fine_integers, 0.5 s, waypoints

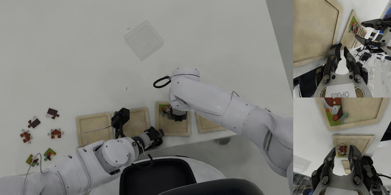R 416 -89 18, 2 2 -100, -98 19 -1, 41. L 348 -20 16, 29 -65 -70, 29 -64 71, 6. Camera 131 59 1392, 24 -4 -97, -18 -98 0
41612,-8906,1816,-19864,24011,74,4123,34782,-2049,1607,23047,4960,2094,561

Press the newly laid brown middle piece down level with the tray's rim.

39583,-7586,2556,-19988,24079,-123,4120,34684,-1933,1413,23112,4988,2076,772
